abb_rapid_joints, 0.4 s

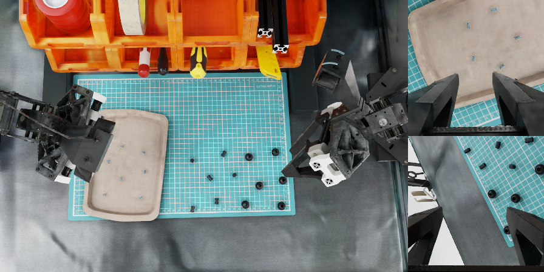R joints 18 -31 53 0 25 60, -100 -170 181, -22 66 -72, 67 -43 -60, 56. L joints -11 -15 47 3 34 13, -55 152 108, -6 -42 -91, -90 42 -14, 28. Camera -176 -5 800, 18 -4 -98, -3 -100 3
T_ROB_R: MoveAbsJ [18.2,-31.3,52.9,0.0,24.8,60.1], vmax, fine, tool0;
T_ROB_R: g_MoveTo 56.4;
T_ROB_L: MoveAbsJ [-10.9,-14.6,46.7,3.4,33.6,13.0], vmax, fine, tool0;
T_ROB_L: g_MoveTo 27.9;

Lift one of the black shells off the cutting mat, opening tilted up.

T_ROB_R: MoveAbsJ [22.0,-20.2,44.6,-2.8,33.7,79.2], vmax, fine, tool0;
T_ROB_L: MoveAbsJ [-8.8,2.1,34.6,1.4,46.5,20.3], vmax, fine, tool0;
T_ROB_L: g_MoveTo 19.4;
